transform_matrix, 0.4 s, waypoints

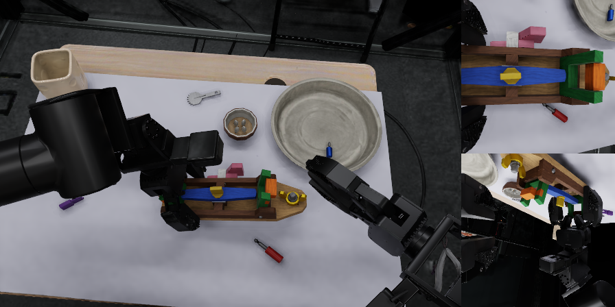R 374 -93 225, 62 75 -24, 5 27 96, 26. L 363 93 60, -9 -41 -91, -100 0 10, 76. Camera 155 21 759, 41 3 -91, 7 -100 0
right matrix: -0.782 0.049 0.621 0.374 0.610 0.267 0.746 -0.093 -0.129 0.962 -0.239 0.225; gripper: 0.026
left matrix: 0.040 -0.995 -0.090 0.363 -0.912 0.001 -0.411 0.093 0.409 0.099 -0.907 0.060; gripper: 0.076

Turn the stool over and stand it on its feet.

right matrix: -0.784 0.050 0.619 0.350 0.608 0.264 0.748 -0.092 -0.126 0.963 -0.237 0.238; gripper: 0.025
left matrix: 0.091 -0.987 -0.131 0.364 -0.893 -0.023 -0.449 0.087 0.440 0.158 -0.884 0.069; gripper: 0.035
